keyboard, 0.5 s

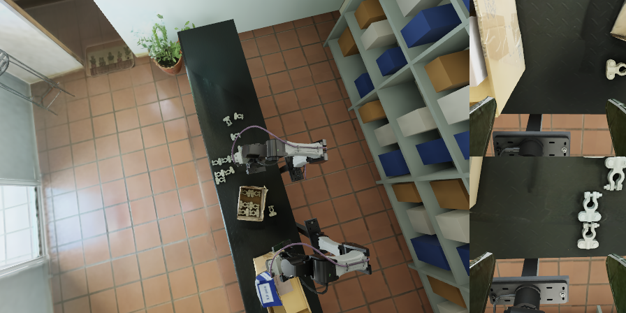R 96 1050 171, -38 92 -8, -22 0 97, 87. L 210 1003 -277, -50 85 -14, -24 1 97, 87. Camera 1331, 0 98 18, 100 0 0

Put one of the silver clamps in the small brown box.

R> a30 f55 w17 l1
